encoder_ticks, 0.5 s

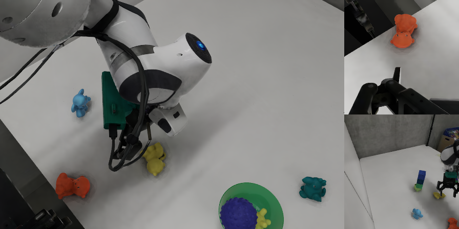R joints 20 34 -16 -118 32 116 19, 434 110 143, -49 30 -82, 59 81 -5, 85. Camera 283 -246 831, 38 38 -84, 71 -70 0
2276,2434,1867,700,2413,3371,2262,85

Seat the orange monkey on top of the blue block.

2218,2535,1898,722,2432,3324,2168,85
